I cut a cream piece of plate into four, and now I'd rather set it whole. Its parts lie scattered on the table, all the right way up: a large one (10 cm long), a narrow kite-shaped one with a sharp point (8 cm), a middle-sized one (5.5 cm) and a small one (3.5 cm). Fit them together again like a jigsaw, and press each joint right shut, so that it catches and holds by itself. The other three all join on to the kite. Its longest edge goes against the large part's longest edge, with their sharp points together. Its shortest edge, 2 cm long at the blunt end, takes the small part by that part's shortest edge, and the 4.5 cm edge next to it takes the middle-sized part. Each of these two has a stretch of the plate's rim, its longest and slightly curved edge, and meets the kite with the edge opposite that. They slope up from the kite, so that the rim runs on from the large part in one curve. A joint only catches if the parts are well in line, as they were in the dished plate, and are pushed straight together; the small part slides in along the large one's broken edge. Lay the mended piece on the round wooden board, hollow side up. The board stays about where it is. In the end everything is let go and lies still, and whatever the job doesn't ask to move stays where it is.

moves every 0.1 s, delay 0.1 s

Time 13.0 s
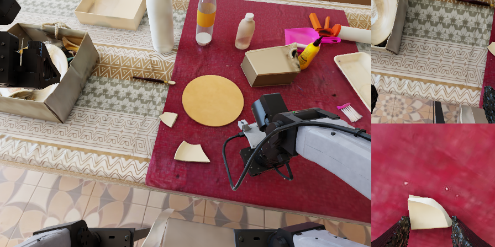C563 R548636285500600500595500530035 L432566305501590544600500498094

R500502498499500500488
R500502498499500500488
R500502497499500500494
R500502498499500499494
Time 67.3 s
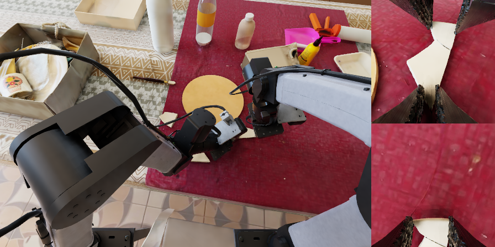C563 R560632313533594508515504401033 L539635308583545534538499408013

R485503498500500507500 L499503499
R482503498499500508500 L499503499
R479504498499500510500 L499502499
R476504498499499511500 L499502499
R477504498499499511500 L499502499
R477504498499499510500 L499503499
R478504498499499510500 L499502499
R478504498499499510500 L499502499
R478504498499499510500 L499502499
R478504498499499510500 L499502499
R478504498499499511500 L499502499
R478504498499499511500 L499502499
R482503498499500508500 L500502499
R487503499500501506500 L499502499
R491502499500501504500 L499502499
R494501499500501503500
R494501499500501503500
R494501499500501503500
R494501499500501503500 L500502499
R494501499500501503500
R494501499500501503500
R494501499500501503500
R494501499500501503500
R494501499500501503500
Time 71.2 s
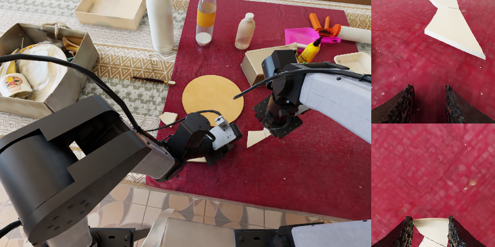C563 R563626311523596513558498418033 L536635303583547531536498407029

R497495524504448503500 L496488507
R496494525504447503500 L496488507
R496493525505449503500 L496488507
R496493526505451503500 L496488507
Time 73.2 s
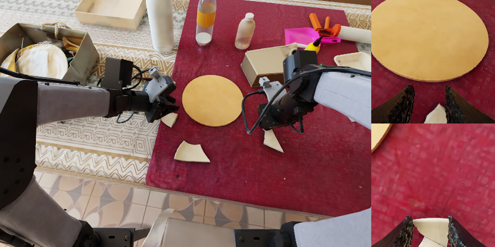C563 R561630317497598517597499523033 L492626331580553527538490408029

R501503516505499503500 L491482519512507494500
R501503516505499503500 L497486516512506494500
R501503516505499503500 L501481515513505494500
R501503516505499503500 L502475517513504494500
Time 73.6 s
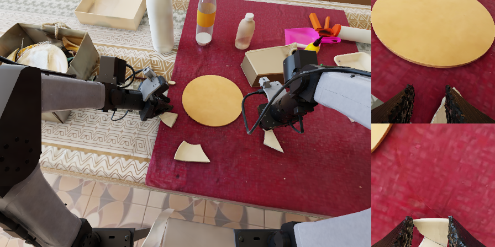C563 R561630317497598517597499523033 L488630332581554523534488407029

R501503516505499503500 L502471518514503494500
R501502515505499502500 L502470519514503494500
R500500513505499501500 L501470519514503494500
R500498510504499501500 L501470519514503494500
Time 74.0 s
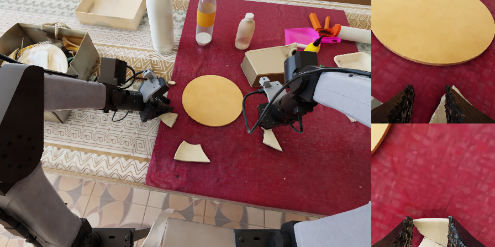C563 R561632319495598519597500523033 L488630332581554523534489407029

R500498507503500501500 L502470519514502494500
R500498506 L501470519513502494500
R500498505 L501470519513502494500
R500498505 L501470519513502494500
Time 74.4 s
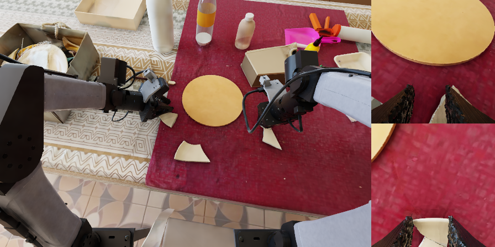C563 R561632320494598520597501524033 L488630332581554523534489406029

R500498505 L501470519513502494500
R501498505 L501470519513502494500
R501498504 L501472518513502495500
R501498505 L501476516512502496500
R500498505 L502483510509501497500
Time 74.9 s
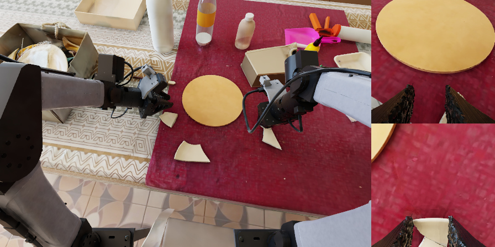C563 R561632320494598520597501524033 L488626335584549525532493406029

R500498504 L501487507507501498500
R500498504 L501488506506501499500
R500498505 L501489505505500499500
R500498505 L500490505505500499500
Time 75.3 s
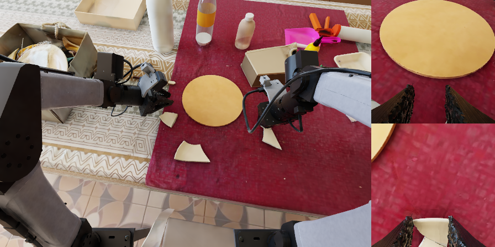C563 R561632320494598521597501524033 L489626335584547525532494405029

R500498505 L500490505505500499500
R500498504 L500490505505500499500
R500498505 L500490505505500499500
R500498504 L500490505505500500500
R500498504 L500491505505500500500
R500499504 L500491505505500500500
R500498504 L500491505505500500500
R500499504 L500491505505500500500
R500499504 L500491505505500500500
R500499504 L500491505504500500500
R500499503 L500491504504500500500
R500499503 L500492503503500500500
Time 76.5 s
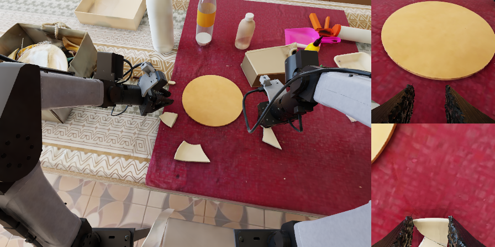C563 R561632320494598521597501524033 L489625336584547526531495405029

R500498503 L500492503503500500500
R500498503 L500492503
R500498503 L500492503
R500498503 L500492503
R500498503 L500493503
R500498503 L500494503
R500498503 L500496501
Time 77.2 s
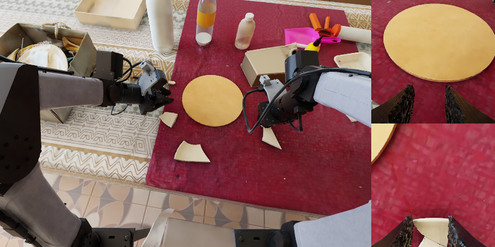C563 R561632320494598521597501524033 L489624336584547526531497405029

R501498503
R501498503
R501501503
R501503503
R501505502
R501506501
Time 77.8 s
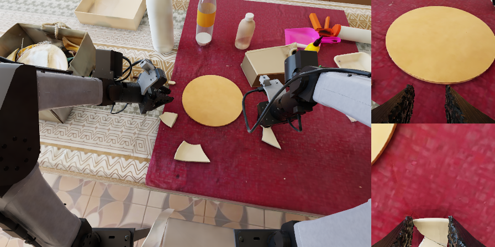C563 R561632321494597521597501524033 L489623337585546527531498405029

R500506500
R500508498
R500508496
R500508495
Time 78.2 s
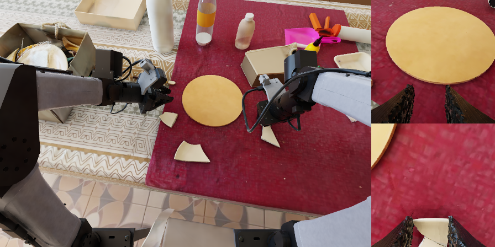C563 R561633322494597523597500524033 L489623337585546527531498405029

R500508494
R500509493
R500508492
R500507492
